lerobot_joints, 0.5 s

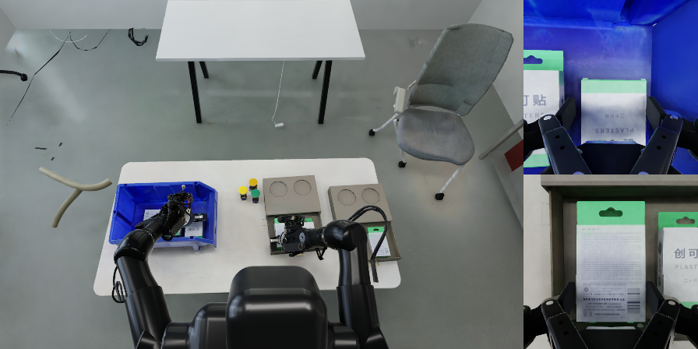R joints 95 -1 -47 81 -10 -3 -26, 387 -110 41, 32 3 -95, 8 -100 -1, 79. L joints -76 23 33 -49 30 -28 12, 473 280 41, 30 -8 -95, 5 -99 10, 80. Camera 1 8 1275, 49 -2 -87, -1 -100 1
{"right_j1.pos": 95.2, "right_j2.pos": -1.2, "right_j3.pos": -46.9, "right_j4.pos": 81.2, "right_j5.pos": -9.6, "right_j6.pos": -2.5, "right_j7.pos": -26.1, "right_grip.pos": 89, "left_j1.pos": -75.8, "left_j2.pos": 23.3, "left_j3.pos": 33.4, "left_j4.pos": -49.2, "left_j5.pos": 30.5, "left_j6.pos": -27.9, "left_j7.pos": 11.8, "left_grip.pos": 91}

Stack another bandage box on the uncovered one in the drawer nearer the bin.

{"right_j1.pos": 95.0, "right_j2.pos": -1.2, "right_j3.pos": -46.9, "right_j4.pos": 81.1, "right_j5.pos": -9.6, "right_j6.pos": -2.5, "right_j7.pos": -26.1, "right_grip.pos": 92, "left_j1.pos": -74.5, "left_j2.pos": 22.0, "left_j3.pos": 33.4, "left_j4.pos": -47.1, "left_j5.pos": 30.7, "left_j6.pos": -27.8, "left_j7.pos": 11.0, "left_grip.pos": 83}
